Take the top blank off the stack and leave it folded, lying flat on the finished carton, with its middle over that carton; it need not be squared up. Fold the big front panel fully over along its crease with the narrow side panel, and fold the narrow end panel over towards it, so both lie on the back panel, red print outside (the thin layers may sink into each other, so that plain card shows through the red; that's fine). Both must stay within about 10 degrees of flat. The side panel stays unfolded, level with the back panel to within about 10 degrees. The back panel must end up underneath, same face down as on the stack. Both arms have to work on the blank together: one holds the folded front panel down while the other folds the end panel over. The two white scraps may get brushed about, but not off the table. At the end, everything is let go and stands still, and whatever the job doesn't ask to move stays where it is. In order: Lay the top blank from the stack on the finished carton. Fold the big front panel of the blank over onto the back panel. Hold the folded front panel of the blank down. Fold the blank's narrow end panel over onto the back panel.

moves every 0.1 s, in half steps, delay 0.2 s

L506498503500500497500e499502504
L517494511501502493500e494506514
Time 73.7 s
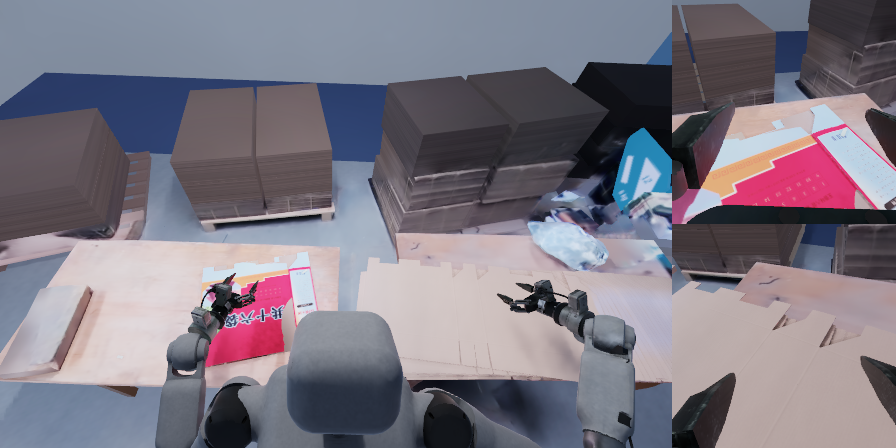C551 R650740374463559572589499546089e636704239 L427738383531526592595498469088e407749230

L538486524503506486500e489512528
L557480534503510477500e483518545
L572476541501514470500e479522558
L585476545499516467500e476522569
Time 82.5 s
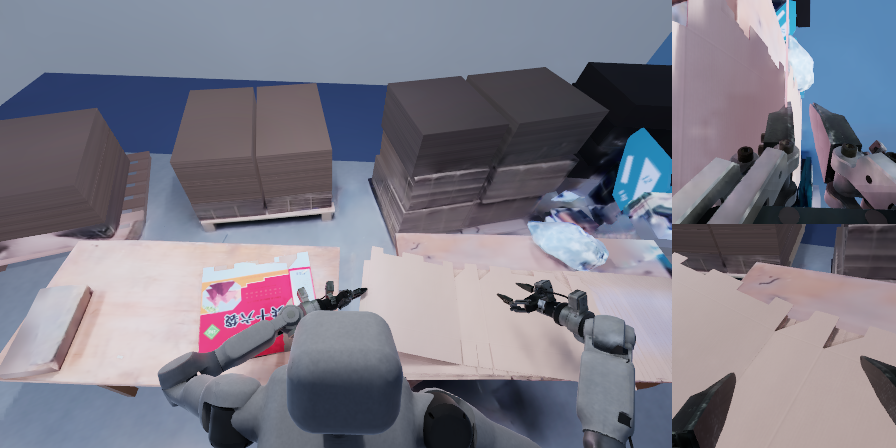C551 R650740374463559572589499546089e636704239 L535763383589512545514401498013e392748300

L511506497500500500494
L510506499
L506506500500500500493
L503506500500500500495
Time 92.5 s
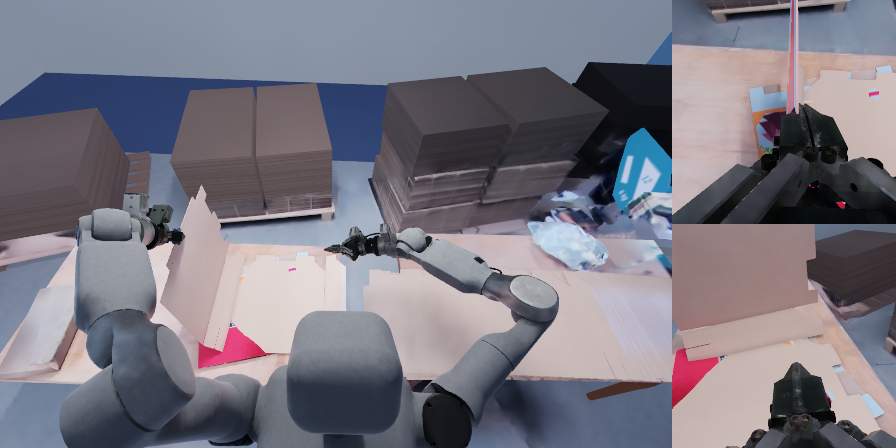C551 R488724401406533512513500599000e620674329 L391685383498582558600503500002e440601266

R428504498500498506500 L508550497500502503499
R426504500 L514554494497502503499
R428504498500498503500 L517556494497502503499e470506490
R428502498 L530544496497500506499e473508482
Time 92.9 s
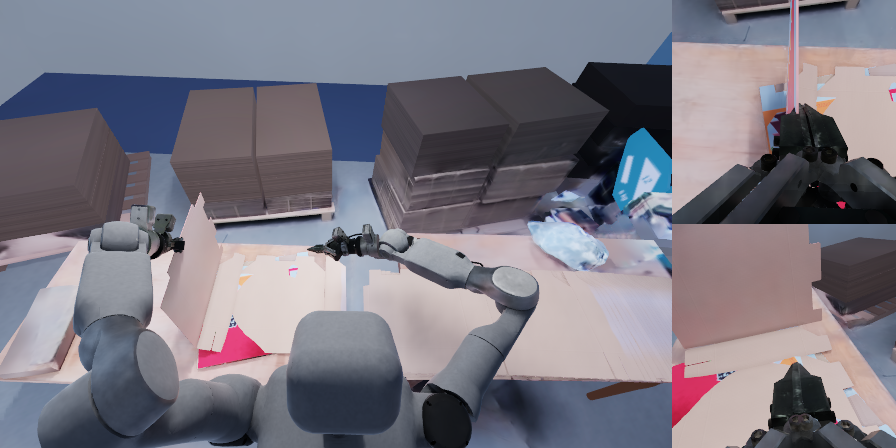C551 R471725401405530511512501599000e612676337 L390695383494581558600508499002e435602264

R428504501500500503500 L544530496499502507499
R429504500501498504500 L548524497500504508499
R431504498 L548522494499502504514e493504482
R428504501500500503500 L550516493497502500511e479508476
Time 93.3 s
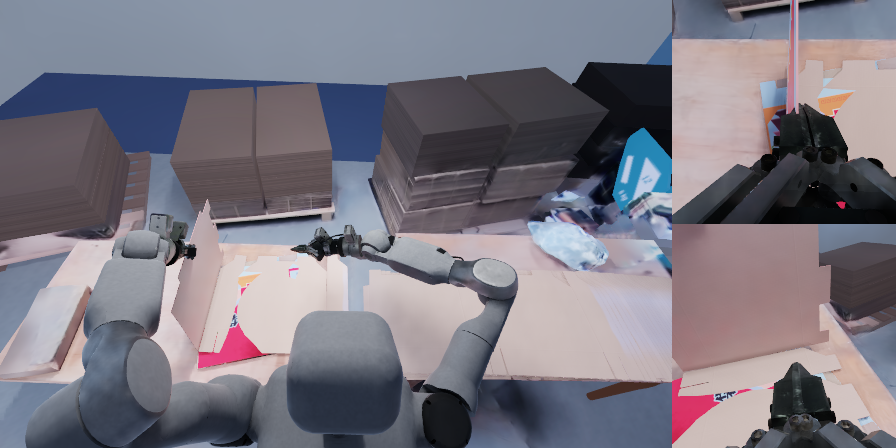C551 R459725401404527510511500599000e603677343 L395700383489580558599514499002e434602263

R429502500499498504500 L550510496499502499508
R429504500500498506500 L545510497500502494522
R429502503 L541514496499502490521e470508487
R431502498500498503500 L537512497499502487515e460512486
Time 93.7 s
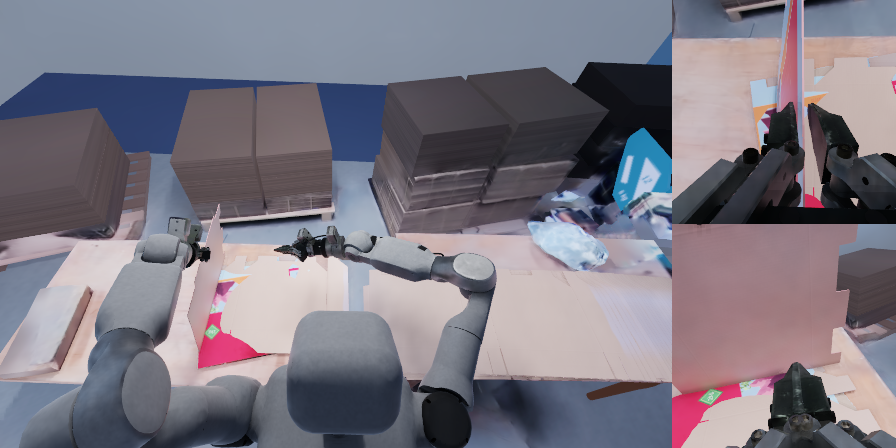C551 R444725402404524510510500599000e593680349 L403702383490581558599513499017e432603260

R432492500501498504500 L544512496499502484511
R432484503 L547512496499500482508
R453486501500500503500 L534512494499502487505
R462478501501500504500 L533506496499502484506e473510493
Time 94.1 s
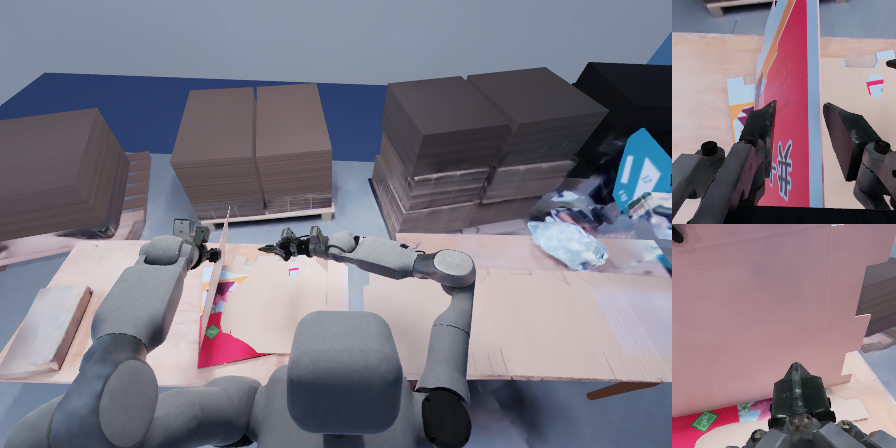C551 R430724401403522509509500600000e583683354 L411704383499581558600502499037e428605259

R462470507500502506500 L541504496499502479505e469510491
R466472500 L541484499500502480500
R479482499 L537466497499500482500
R507498501e510510499 L525454503500500483500
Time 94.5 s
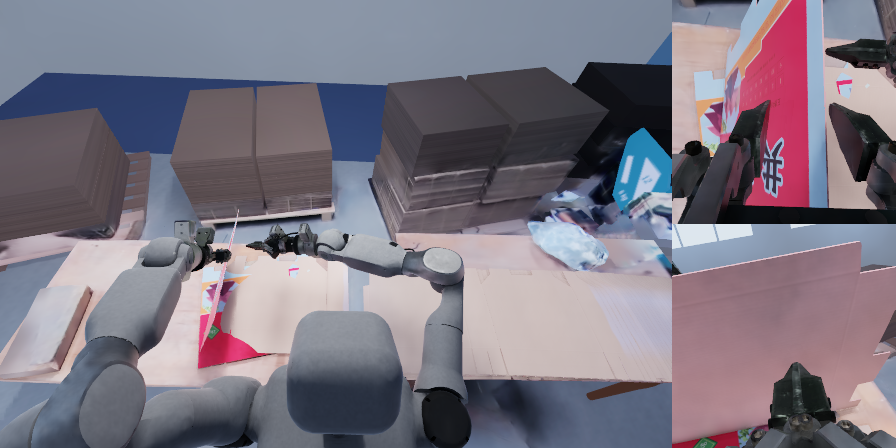C551 R422719401402519509509501600000e578683355 L418704382509581557599490499043e424606257

R525504500500502497500e527512493 L517454506500502486500
R552518499499504496500 L497482517499502482492
R566522496500504494500 L482508527497502480492e473500547
R551520497500504494500 L477520517496500487494e499492547
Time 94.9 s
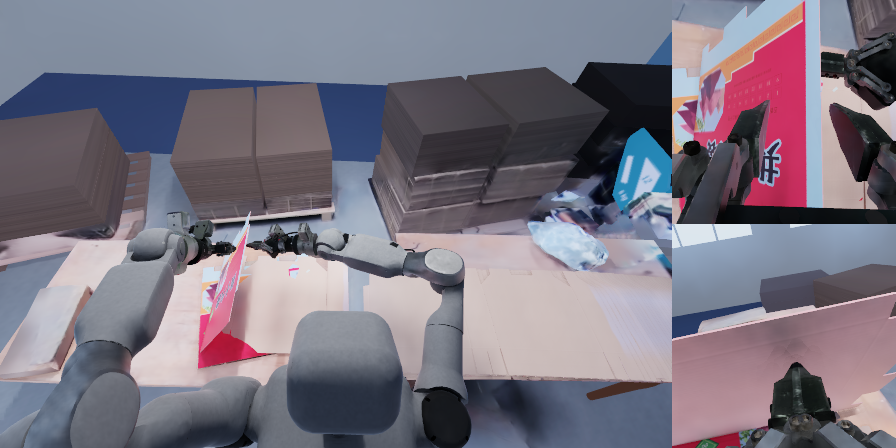C551 R427720401403520510510501599000e581684354 L421695384520580557597477498041e422606258

R548524494500504494500 L469530520494500489489
R557530489500502492500 L465542527494500483490
R557532494499504493500 L463542525494500483493e467510564
R554534492499504493500 L475540523496500487492e487502561
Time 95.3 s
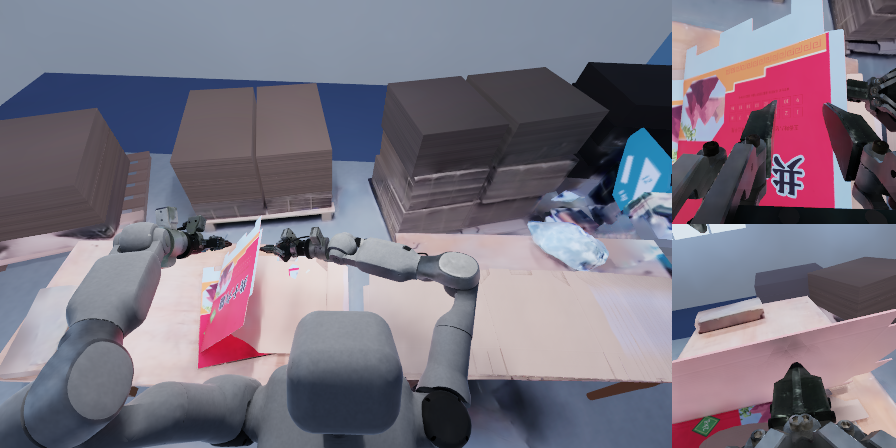C551 R438725400404524512513501599000e590684351 L416701390529579555594467498028e417607267

R554544486499504490500 L476548521496500493494
R555546487500506489500 L483552517494500492500
R552548485499504490500 L490550516496500493500
R551552483497504489500 L496552516e493508547
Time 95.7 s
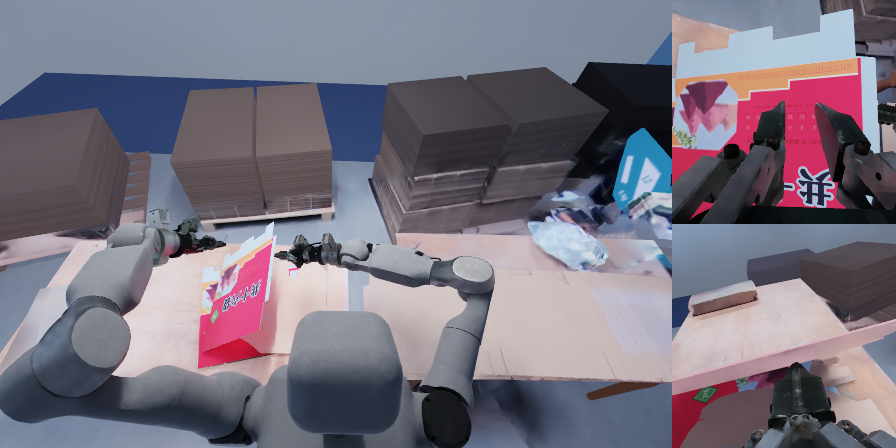C551 R448733398406530516516500599000e598683347 L411710394535577553592460499021e411610278

R552558485497504489500 L501554513e497506548
R545558480497504489500 L500556508497500497493
R542562483497504489500 L501554510497500494493
R540566477497504489500 L503552511497502494495
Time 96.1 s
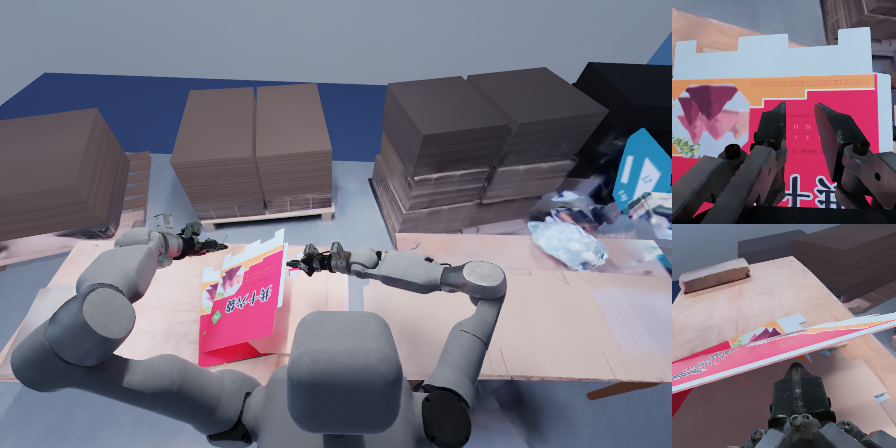C551 R459744395409538518519501598000e604684344 L410721398536577553591458499018e407613287

R528546486499504493500 L503534508
R524546482499502493500 L501534507
R527556482497504492500 L503542511
R533570479496504490500 L503556511497500497500
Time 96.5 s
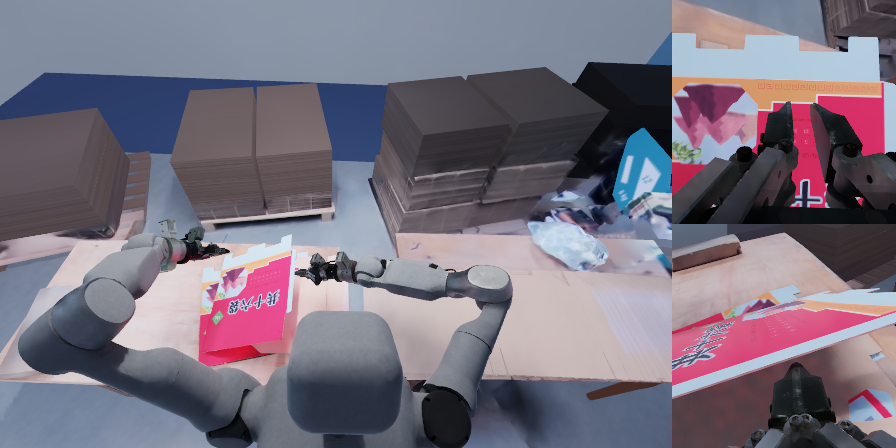C551 R463753392411542520521500598000e607685342 L409727401538576552590456498015e403616292

R521546484499502493500 L504534507
R518546484499504493500 L504534507497502497495
R520558483497504492500 L503544514500502497495
R523570477496504490500 L501554510e463538523
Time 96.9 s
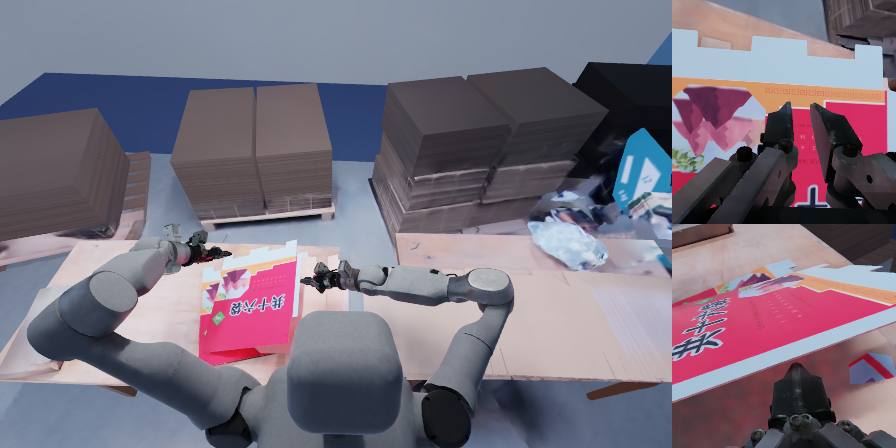C551 R468763390414547522524500597000e608687341 L409735403539576552590456499014e400620298

R521570482497504492500 L501560513497500497500e459546524
R520574480496502493500 L504564518497502494500
R514554486497500494500 L504548513
R520540492e496496504 L501548513
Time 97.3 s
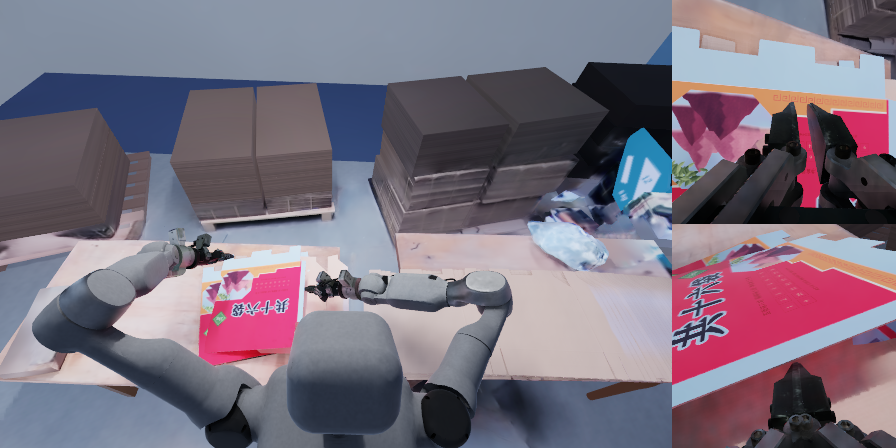C551 R472776386418552523527501596000e608690341 L409747406540576551589454499010e394627303

R530534496500500497500e500490500 L503560520500500497500
R528530497 L503552508e470544518
R544506501 L501550510499500496495e472546517
R564492502500500497500 L503556520500502494495
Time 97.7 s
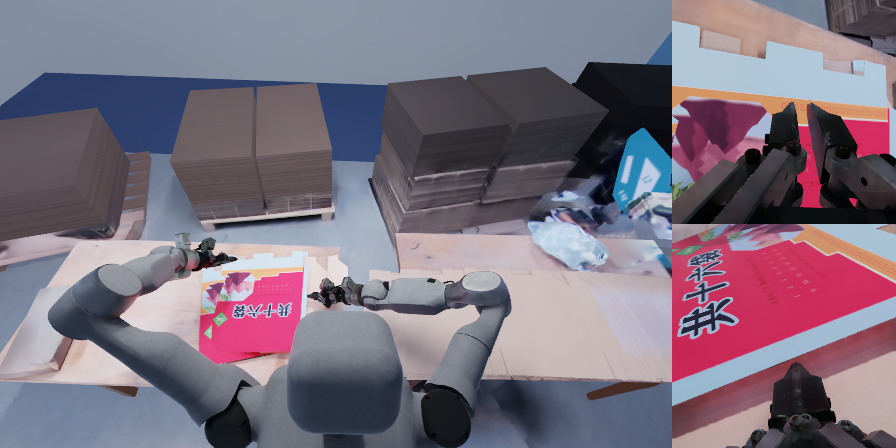C551 R476784385419554522526501596000e609690340 L408757409541576550588453499010e390635310

R552494504 L501548510
R547484501 L503534506497500497496
R558474496499500496500 L504530510
R562474503 L503532506
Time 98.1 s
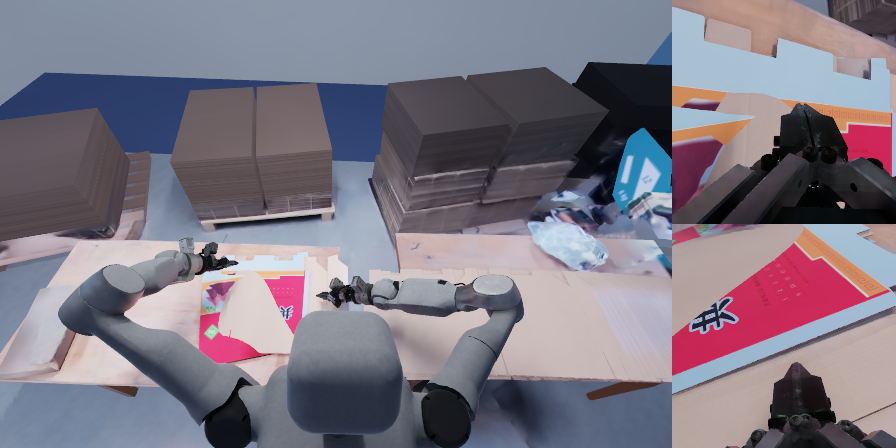C551 R485781384419554521526501597000e615687335 L408765413543575550587451499000e387642314

R559468503 L503528503e487524507
R564468499500500494500 L506522503e487522504
R565468503 L504520501
R564472502 L504522501
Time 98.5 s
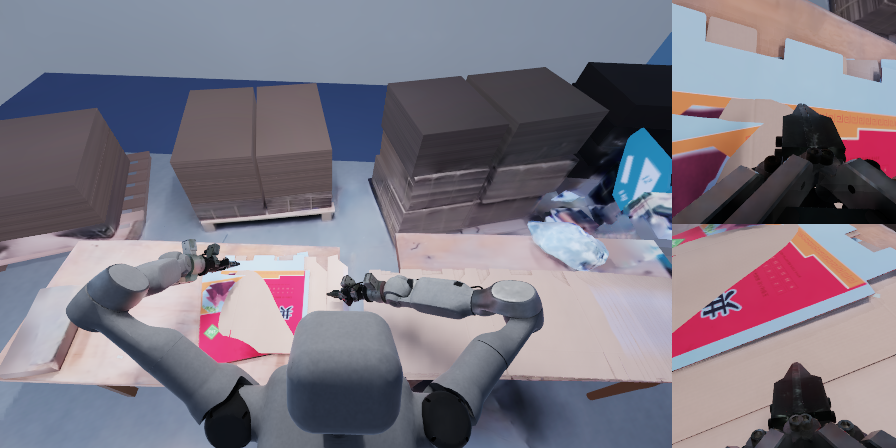C551 R498776384421557521526501596000e623682327 L408771414543575550587451499000e386647317

R572482502500502497500 L503524503
R562488503 L504522501
R559500503 L504520501
R568512500 L504522501
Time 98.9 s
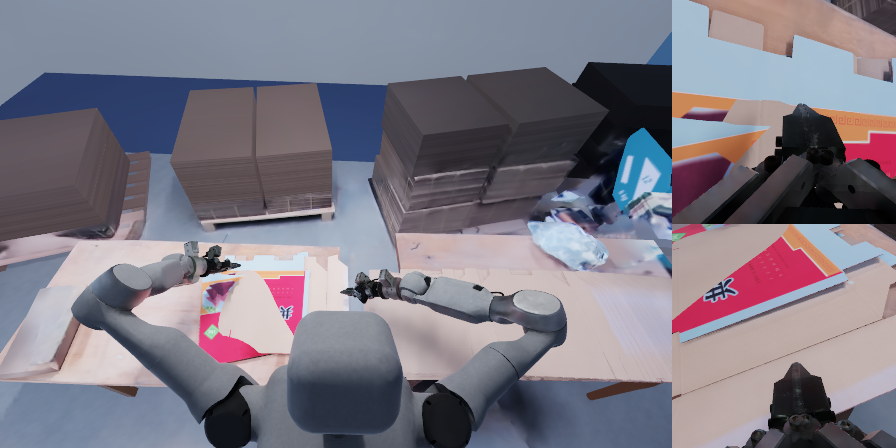C551 R510771384421558521527501596000e629679318 L408775415543575550587451499000e386650319

R561516504 L504520501
R545526506 L504520501
R533536501 L506520503
R531542497 L504520501
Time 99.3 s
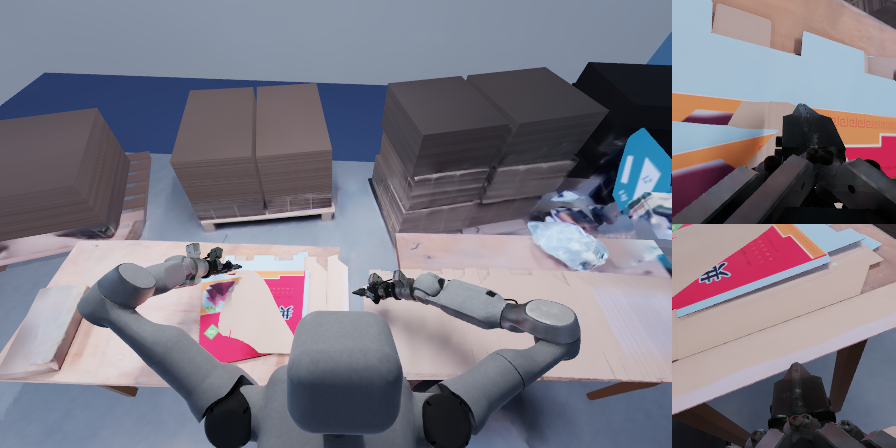C551 R521775385421558522527500596000e633680313 L408780416543575550587451499000e386653322

R518538496 L506514500
R510532499 L506510500
R504528499 L506508500
R501522499 L504508499e493512499
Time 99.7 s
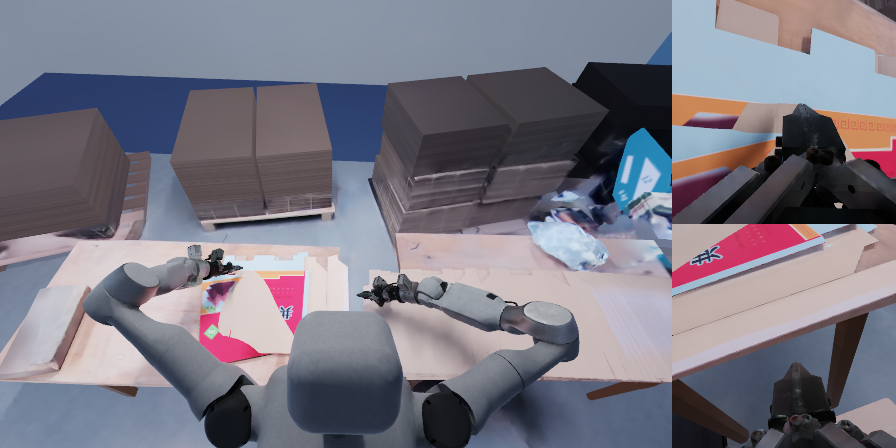C551 R524780384421558522527500596000e633681313 L408782416543575550587451499000e386654323

R503520497 L504506499e492510497
R503520497 L504506499
R504520499 L504508499
R503520500 L503508497
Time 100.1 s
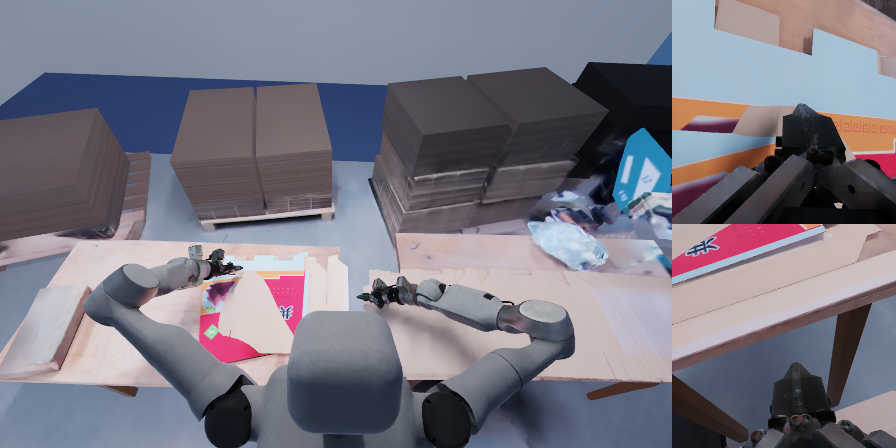C551 R524784384421558522527500596000e632682315 L408783417543575550587451499000e385656323

R503514500 L503506497
R503508497 L504502499
R501504499 L506502497
L506502497
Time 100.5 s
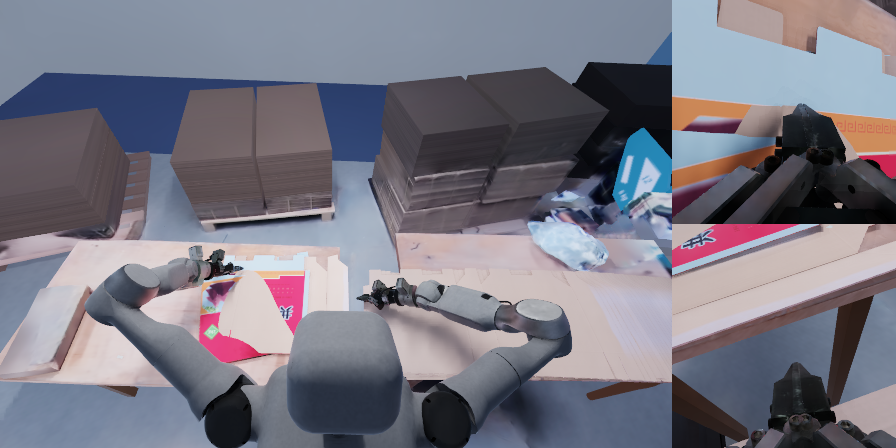C551 R524786384422558522527501596000e631683316 L408784417543575550587451499000e385657324

L504502496
L503500497
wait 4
L501506499
L500512500
L500510500
L497510503
L497512503
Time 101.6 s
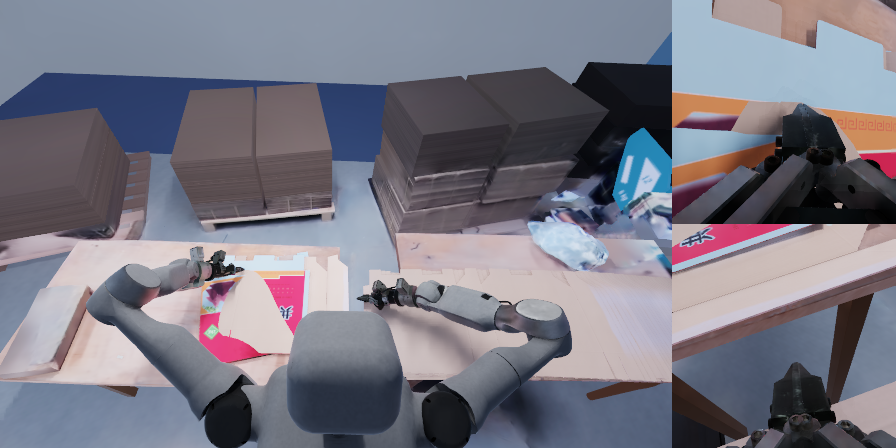C551 R524786384422558522527501596000e631683316 L409786416544575549587450499000e385657324

L497510500
L499508501
L499510504
L497508503
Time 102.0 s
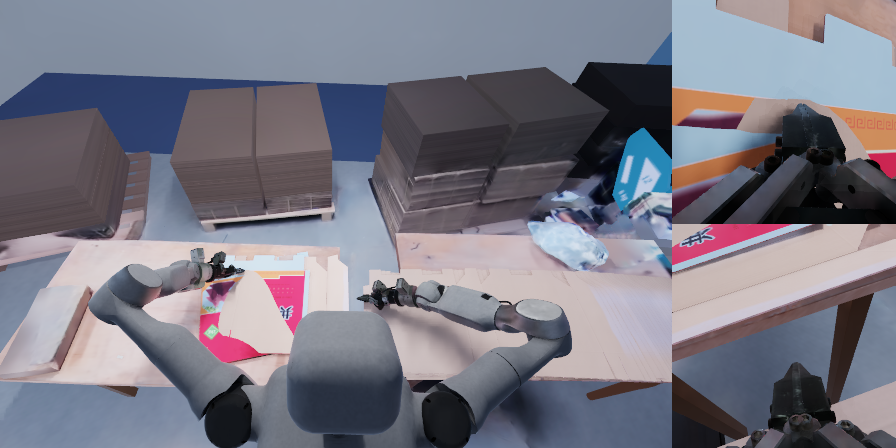C551 R524786384422558522527501596000e631683316 L409788416544575549587450499000e385659325

L497508503
L499512504
L499510501
L500500500
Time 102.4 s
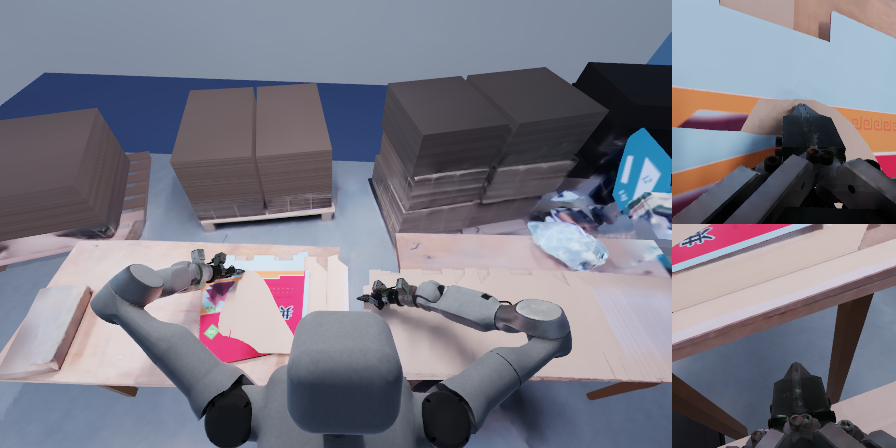C551 R524786384422558522527501596000e631683316 L409790416544575550587450499000e385660326

L500500500
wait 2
R472500500 L499502501
R441502500 L499504501
R451498496 L497504500
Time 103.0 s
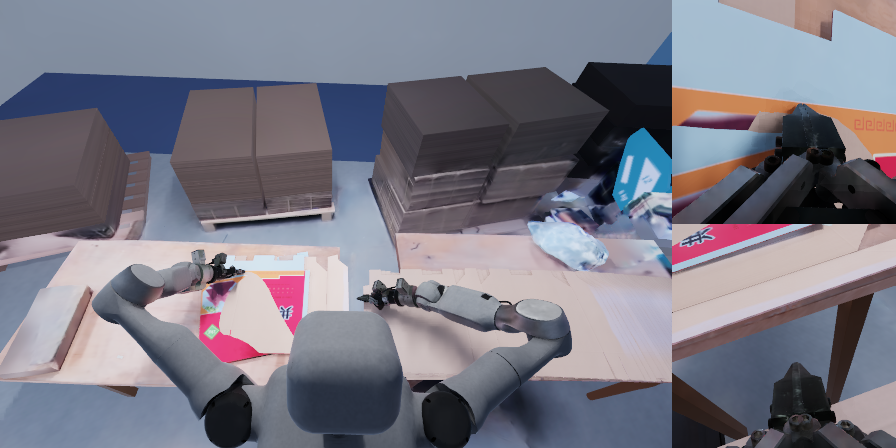C551 R523787385422559522528500596000e631683317 L409790417544575550587450499000e385660326

R460486497 L499504499
R459476504
R446452503 L499504499
R450438504 L499504499
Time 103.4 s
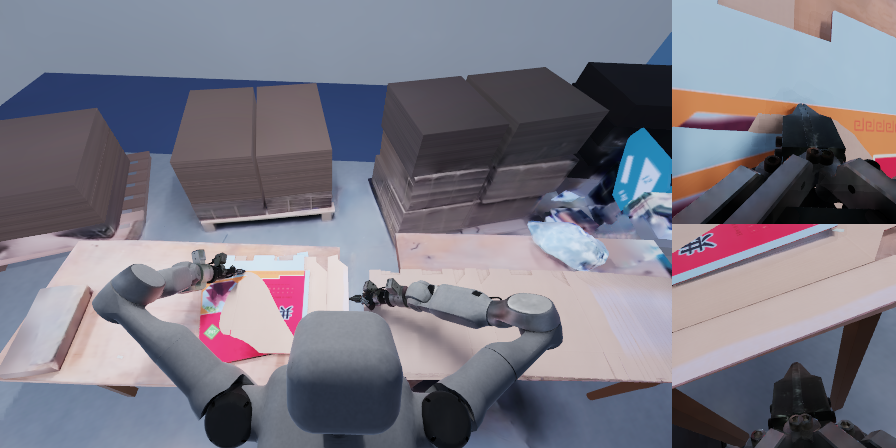C551 R514786384422559522528501596000e628683321 L409790417544575550587450499000e385660326

R445438504 L499504499
R439444504
R456460501
R451472501
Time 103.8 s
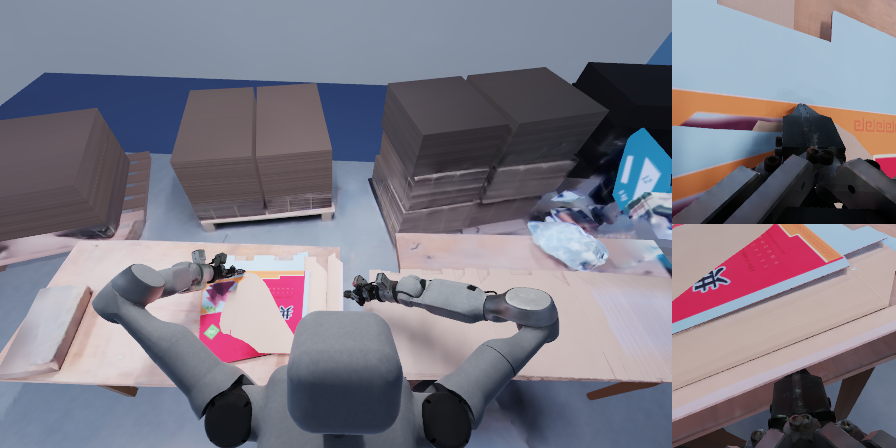C551 R503776384422559522528501596000e625681324 L409790417544575550587450499000e385660326

R436480504
R446482500
R448498499 Le493506493
R439512501 Le493506493
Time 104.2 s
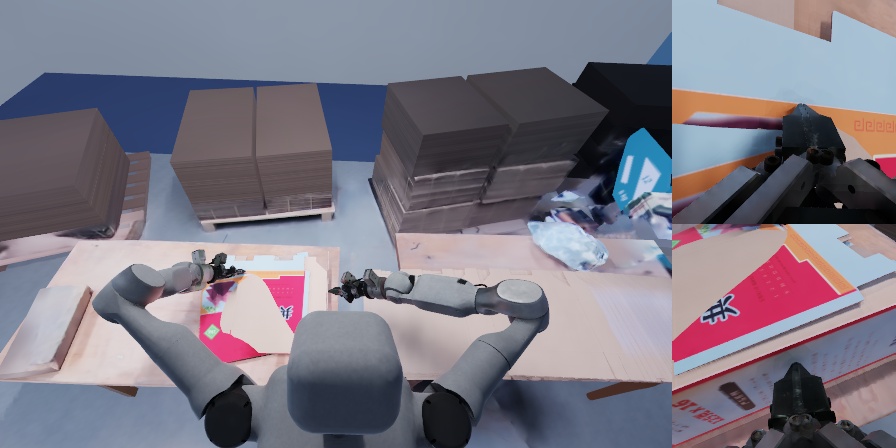C551 R492772385422559522527500596000e619680331 L409790417544575550587450499000e385661326

R451508499
R463516500
R465524507
R463524500
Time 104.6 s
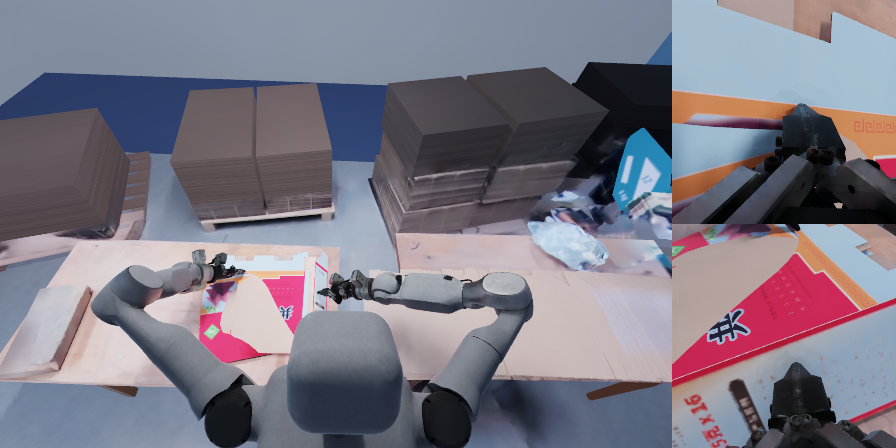C551 R484774385422559522527500596000e614682336 L409790417544575550587450499000e384661325

R473522501
R483522503
R487520504
R490516504
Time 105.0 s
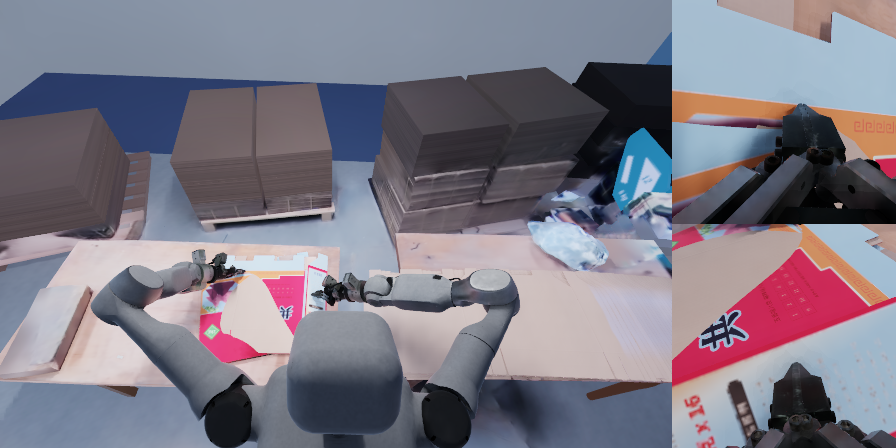C551 R478780384422559521527501596000e609685340 L409790417544575550587450499000e384661325

R494508503
R497506503
R499510504
R497514503
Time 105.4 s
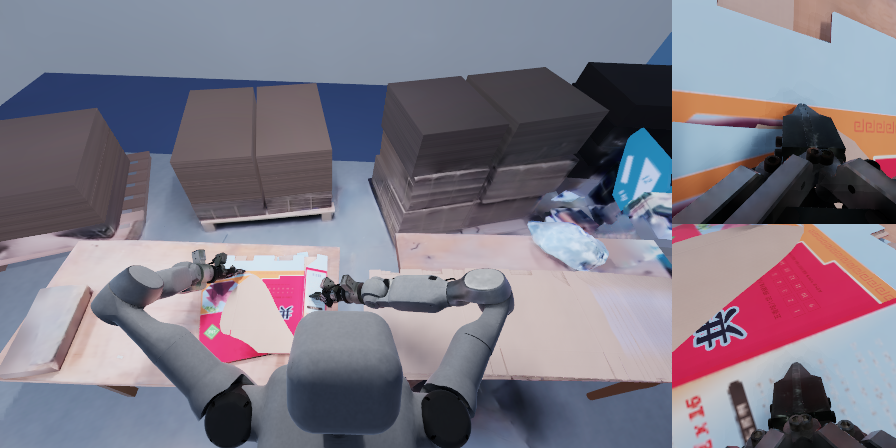C551 R477782385422558521527501596000e607687342 L409790417544575550587450499000e384661325

R497516503
R499512501
R500506503
hold
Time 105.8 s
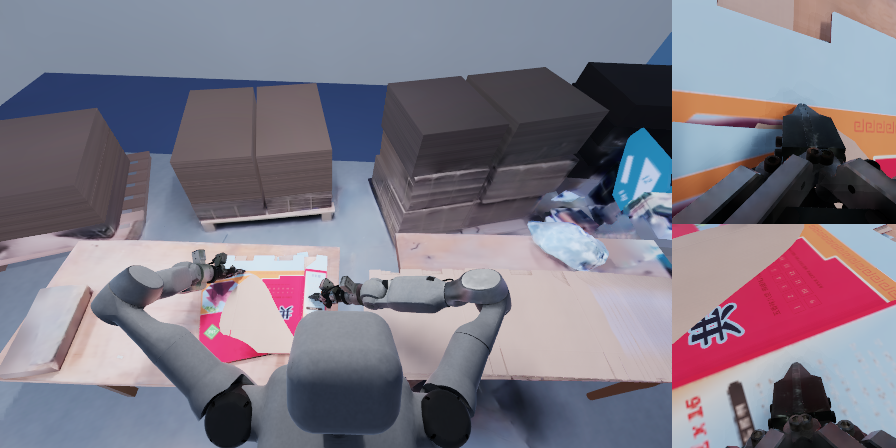C551 R476785384422558521527501596000e607688342 L409790417544575550587450499000e384661325

hold
hold
hold
hold
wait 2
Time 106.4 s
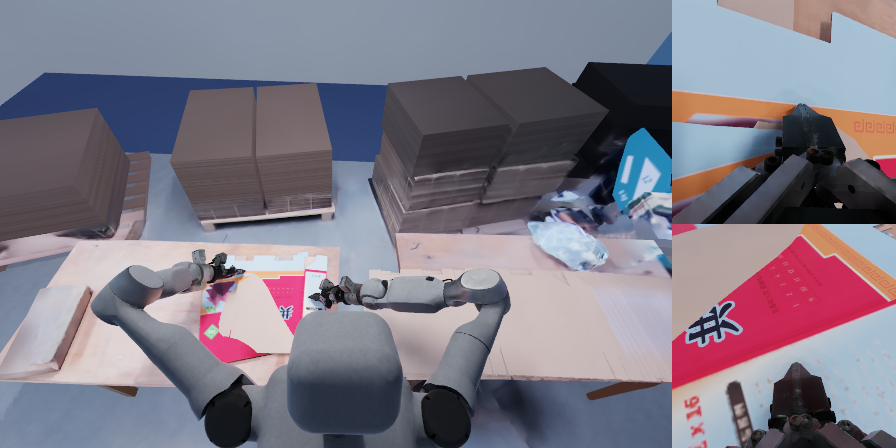C551 R476785385422558522527501596000e606689342 L409790417544575550587450499000e384661325

R500506500
R500512500
R501510499
R503510500
R501512501e490494507
R500510500e489490508
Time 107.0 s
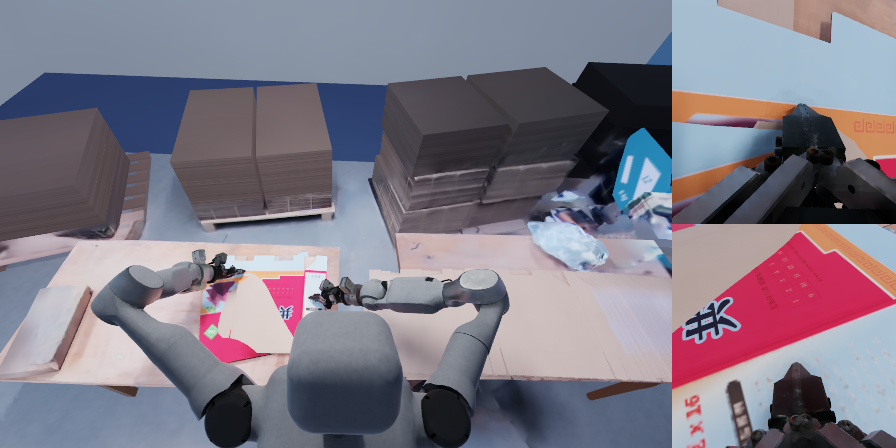C551 R476787385422558522527501596000e606689343 L409790417544575550587450499000e384661325

R501510501
R503510503
R503508503
R500500500
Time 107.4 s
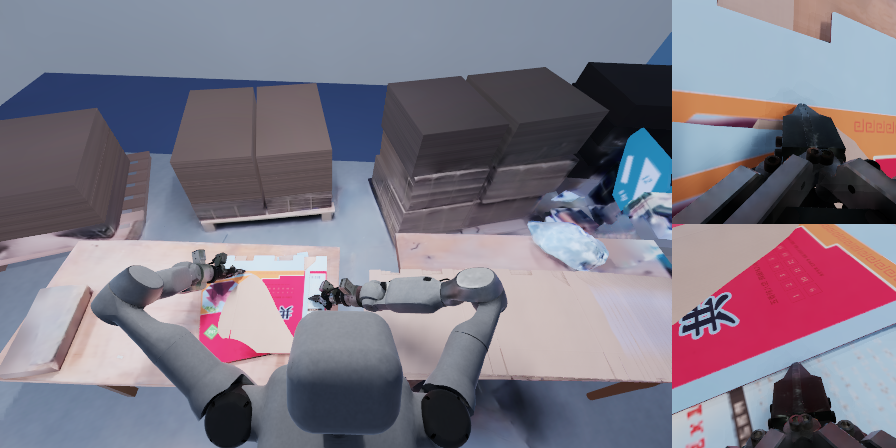C551 R476788385421558522527500596000e604689344 L409790417544575550587450499000e384661325

hold
hold
hold
R506474500 L493474499
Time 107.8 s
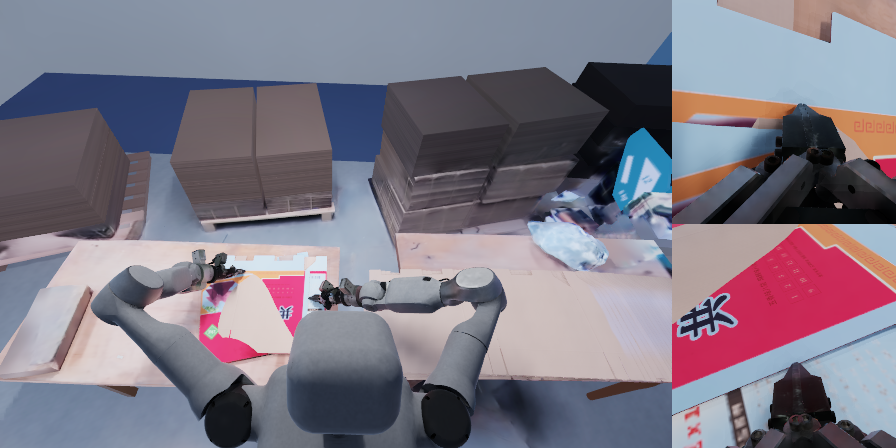C551 R476788385422558522527501596000e605688343 L409790417544575550587450499000e384660324

R511448500 L487448499
R523426503503500503515 L477424506501500499515
R531420503503500503515 L470420507501500499515
R549420501501500501540 L455416508503500500540
R558418501501500501534 L443414508503500500533
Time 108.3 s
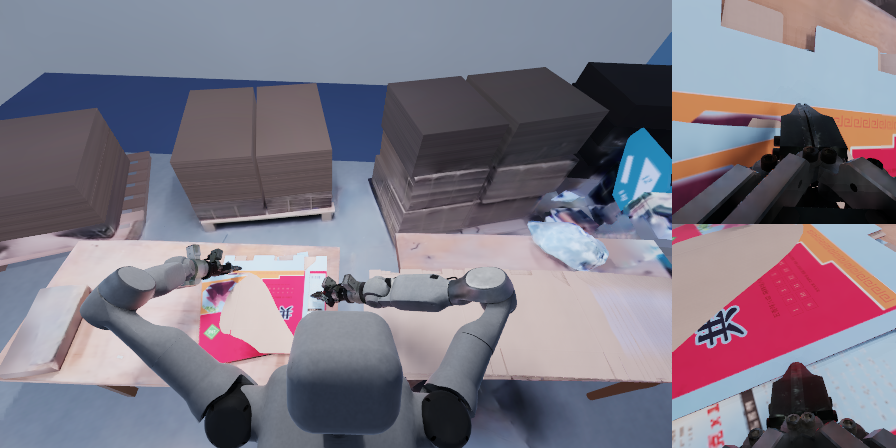C551 R482776384422559521527501596016e612681337 L404777416544576548586450499016e383654319

R566418504501502501540 L435412511503498500540
R568420503501500501537 L432410511504498501536
R555434504501500501540 L446426511504498501540
R542450506504502501527 L459444510503498500527
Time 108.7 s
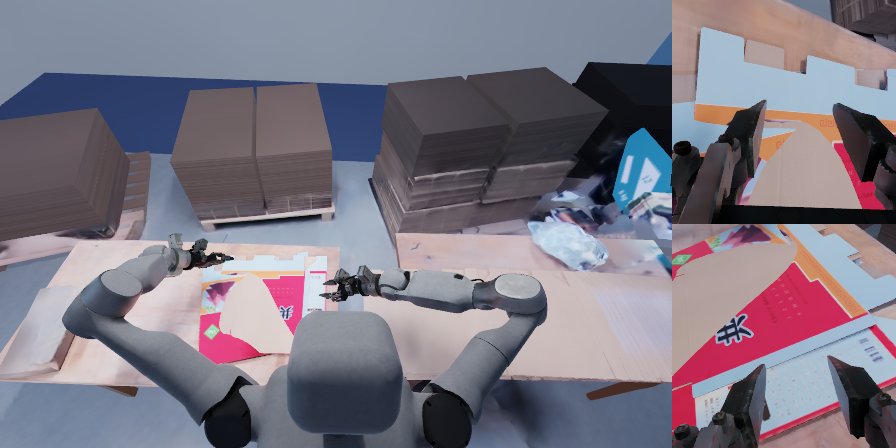C551 R493762383422559520526502596061e621674328 L394762416544575548586450499061e382649314

R520474500501500501514 L479470504501500499514
R507490499 L490486504e507492501
L499494501e507492504
L499496501
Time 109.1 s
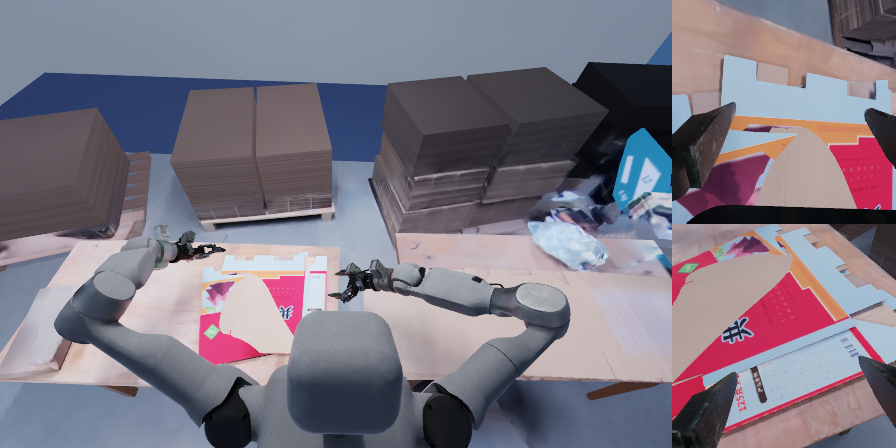C551 R498756384421558521526501596087e626671322 L389756417544575549586449499087e383647312

hold
hold
hold
hold
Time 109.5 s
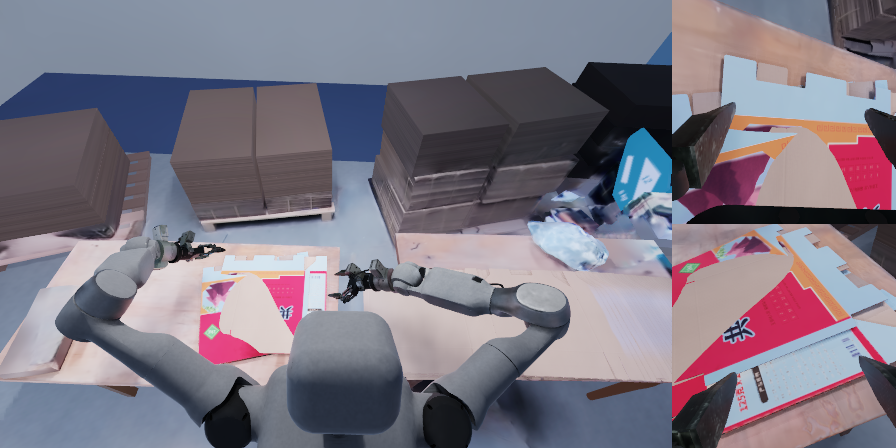C551 R498756384421558521526501596087e626671321 L389756417544575549586450499087e383646312

hold
hold
hold
hold
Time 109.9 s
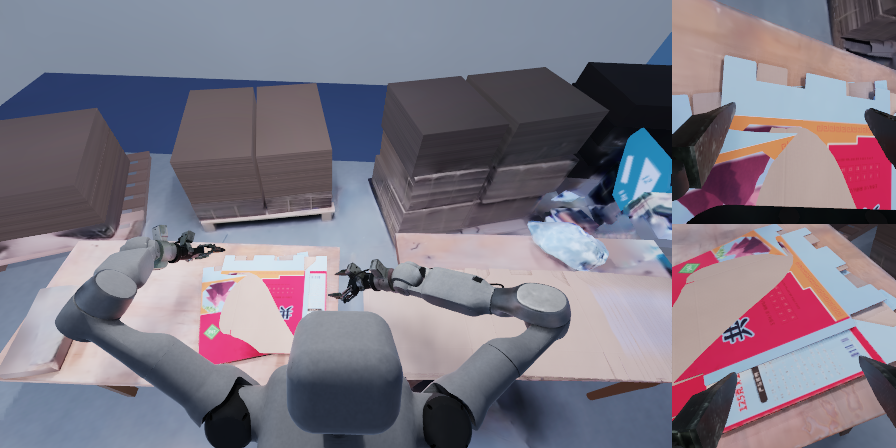C551 R499756384421558521526501596087e626671321 L389755417544575550586449499087e383646312

hold
hold
hold
hold
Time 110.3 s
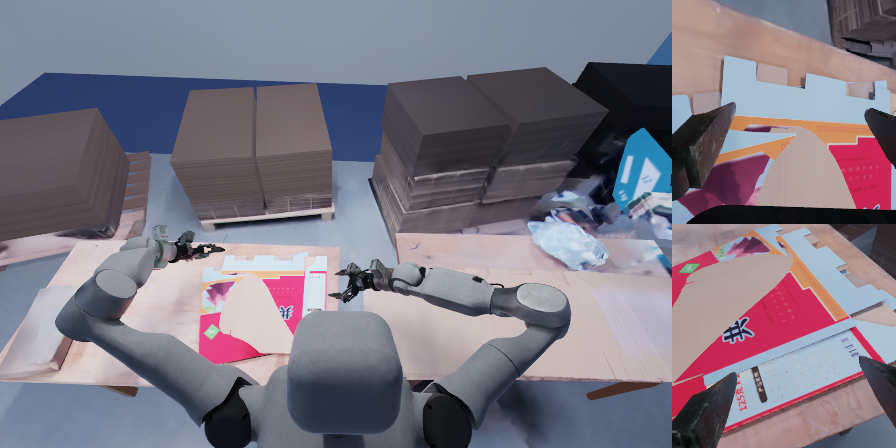C551 R499756384421558521526501596087e626671321 L389755417544575550586449499087e383646312

hold
hold
hold
hold
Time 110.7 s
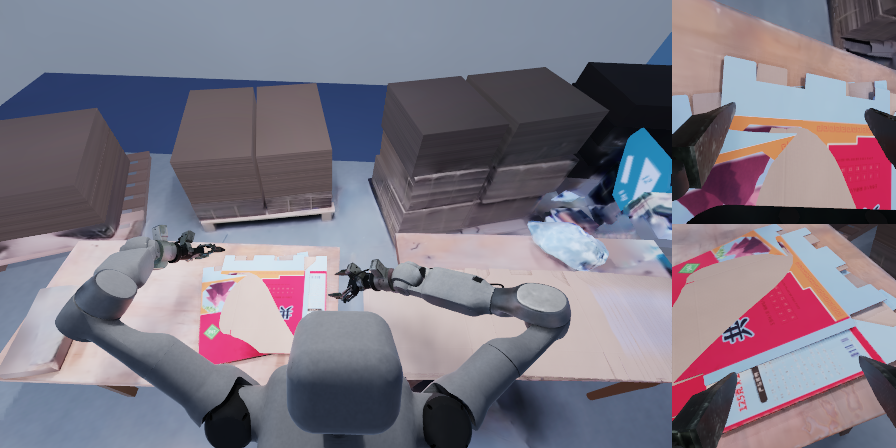C551 R499756384421558521526501596087e626671321 L389755417544575550586449499087e383646312

done
